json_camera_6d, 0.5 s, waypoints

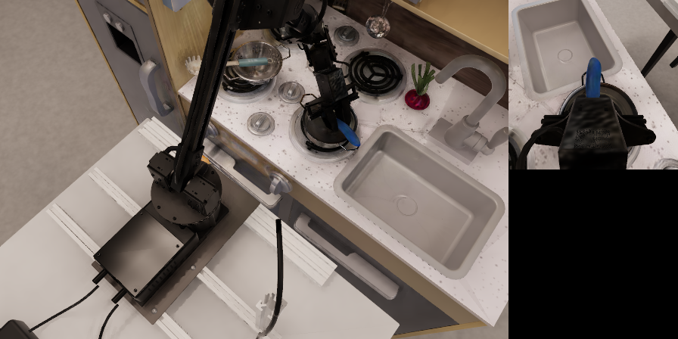R 148 -84 724, 33 86 40, -88 43 -20, 16. Camera 660, 0 -42 -91
{"arm": {"position": [0.148, -0.084, 0.724], "rotation": [0.337, 0.285, -0.897, -0.882, 0.428, -0.196], "gripper": 0.016}}

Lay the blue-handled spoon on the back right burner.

{"arm": {"position": [0.146, -0.092, 0.697], "rotation": [0.331, 0.294, -0.897, -0.887, 0.421, -0.189], "gripper": 0.000}}
